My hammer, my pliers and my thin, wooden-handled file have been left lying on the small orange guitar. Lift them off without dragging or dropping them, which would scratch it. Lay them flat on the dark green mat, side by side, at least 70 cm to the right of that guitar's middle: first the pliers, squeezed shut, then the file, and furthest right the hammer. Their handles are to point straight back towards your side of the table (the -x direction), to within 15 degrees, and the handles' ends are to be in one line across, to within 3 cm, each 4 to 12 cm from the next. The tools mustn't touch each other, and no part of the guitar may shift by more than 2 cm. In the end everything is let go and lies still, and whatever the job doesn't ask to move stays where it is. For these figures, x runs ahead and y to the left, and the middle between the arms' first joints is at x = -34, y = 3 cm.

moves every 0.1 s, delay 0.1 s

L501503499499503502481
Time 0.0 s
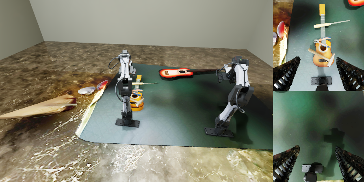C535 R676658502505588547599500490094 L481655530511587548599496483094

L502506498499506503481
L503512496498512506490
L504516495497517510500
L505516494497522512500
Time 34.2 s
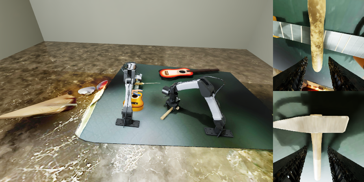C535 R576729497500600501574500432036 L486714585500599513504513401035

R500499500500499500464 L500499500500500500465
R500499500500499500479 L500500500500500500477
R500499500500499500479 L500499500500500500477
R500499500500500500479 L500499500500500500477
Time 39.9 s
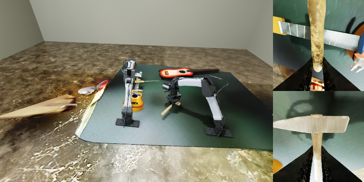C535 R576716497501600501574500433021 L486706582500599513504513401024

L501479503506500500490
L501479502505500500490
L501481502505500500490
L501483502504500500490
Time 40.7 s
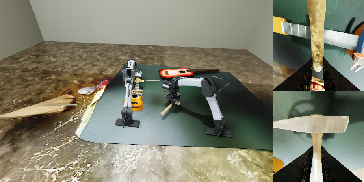C535 R575715497501600501574500433021 L486705582500599514504514401024

R500502499 L501484503504500500490
L501484502504500500490
R500502500 L501485502504500500490
L500486501504500500490
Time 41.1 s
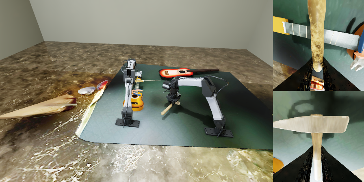C535 R575715497501600501574500433021 L486704583500599515504515401024

L501486501504500500490
R511501500500499500490 L506486494503499500490
R521501501499498500490 L512485487
R535500501499496500490 L519485480502496499490
R544499504500496501490 L526483477502495499490
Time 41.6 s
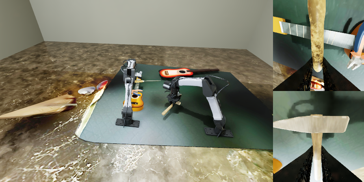C535 R580714496502600500575499434021 L487704578500599513505513401024

R546499505501495501490 L531484477503493499490
R544501506501494502490 L531486476502492500490
R541503505501492502490 L529489475502491500490
R542506506501492502490 L528490475502490500490
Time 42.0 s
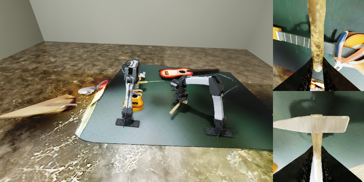C535 R596712498502600500577499436021 L497701569501599511508511401024

R529507504501493502490 L519491483502491500490
R530507504501493502490 L519491483502491501490
R532507504501492502490 L520492481502491501490
R539508503501492501490 L524493473501491501490
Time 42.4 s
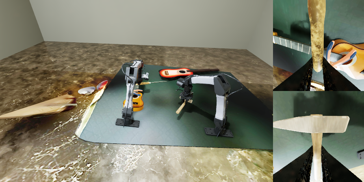C535 R607711499501600500580499440021 L504701562499600509514509401024

R532507504500494501490 L520492479502492501490
R531508504501493501490 L521491481503492500490
R533509503501492501490 L520493480503491501490
R541510501500492500490 L523495474502490501490
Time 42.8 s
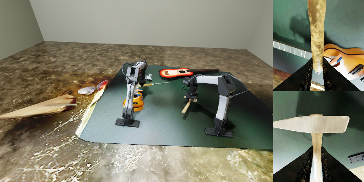C535 R618711500500600501583500444021 L511701555499600507519508402024

R533509502500494500490 L519494480502492501490
R532509503500493500490 L520494480503491500490
R534510502500492500490 L519494479503490501490
R541511501500491500490 L522496473502490502490
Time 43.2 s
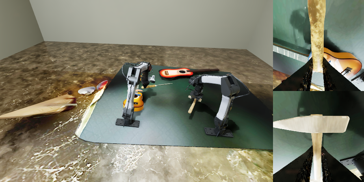C535 R629711501500600500585500447021 L518701547498600506524507403024

R533510501500493500490 L519494480502492501490
R532509502500492500490 L519495479502491501490
R533510503500491500490 L517495477502490501490
R541511502500491500490 L520496472502489502490
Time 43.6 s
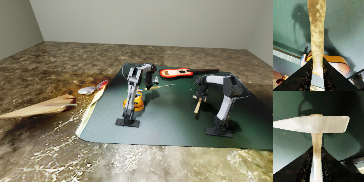C535 R641711502500600500587500451021 L526701540497600506529507405024

R533511501500494500490 L517495477502492502490
R532510501500492500490 L517495477502492502490
R533510502501491500490 L515496475502490502490
R541510502501491501490 L517497470502489503490
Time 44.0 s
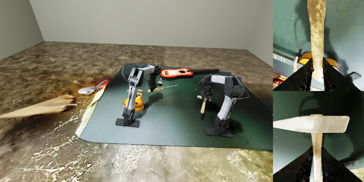C535 R653711503500600500589500455021 L534702533496600506534507406024

R533510502501493501490 L513496475502492503490
R531510502500492500490 L513495475502491503490
R532510503500491500490 L512496474502490504490
R539510505500491501490 L515496470502489504490
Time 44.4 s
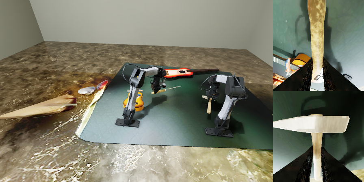C535 R664711503500600500591500459021 L542702526496600507539508408024

R533510506500493501490 L511496474501492504490
R533510509500492501490 L511497475501491504490
R534512510500491501490 L511497476502490504490
R541512510500491500490 L516498472503489504490
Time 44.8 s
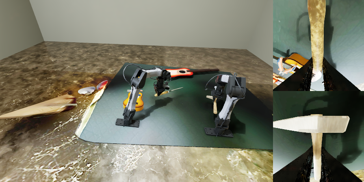C535 R676711503499600501593501463021 L548702517495600507544508410024

R533512508500493500490 L514498478503492504490
R533512510500492500490 L515498479503491504490
R536512511499492500490 L516500481503490505490
R544513511499492501490 L519503477503489506490
